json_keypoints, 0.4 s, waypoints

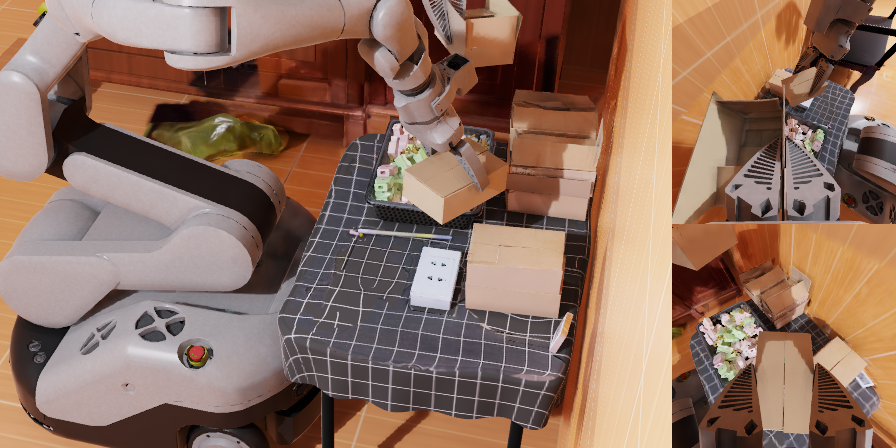R 561 -36 205, 27 39 -88, 82 -58 0, 105. L 502 197 318, 31 -40 -86, -86 -50 -7, 5. Base. Camera 735 -1509 1262, -20 76 -63, 97 25 0
{"right": {"points": [528.5, -82.7, 311.2, 509.6, -0.2, 205.6, 611.8, -72.3, 205.1]}, "left": {"points": [465.0, 244.7, 422.0, 490.8, 190.5, 317.3, 512.7, 203.2, 319.2]}, "base": [0.0, 0.0, 0.000]}

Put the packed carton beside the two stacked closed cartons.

{"right": {"points": [572.0, -24.3, 293.7, 601.0, 39.3, 187.4, 641.5, -34.4, 187.7]}, "left": {"points": [465.0, 244.7, 422.1, 491.8, 191.1, 317.5, 511.6, 202.5, 319.2]}}
